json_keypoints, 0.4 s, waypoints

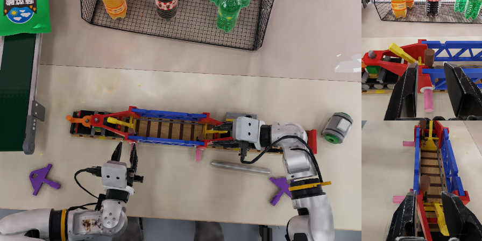R 305 -108 111, 7 87 -48, 100 -5 6, 25. L 272 102 107, 97 -7 -21, -7 -100 1, 26. Camera 139 -29 850, 26 1 -97, 3 -100 0
{"right": {"points": [295.8, -212.5, 168.6, 282.2, -106.4, 109.7, 327.2, -108.8, 112.4]}, "left": {"points": [155.1, 110.4, 132.2, 270.4, 78.9, 106.8, 273.6, 124.6, 106.2]}}

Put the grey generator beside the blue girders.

{"right": {"points": [298.3, -215.8, 186.0, 271.6, -106.1, 127.1, 356.0, -116.0, 131.9]}, "left": {"points": [158.1, 132.5, 141.5, 271.4, 96.2, 113.5, 276.7, 142.3, 113.8]}}
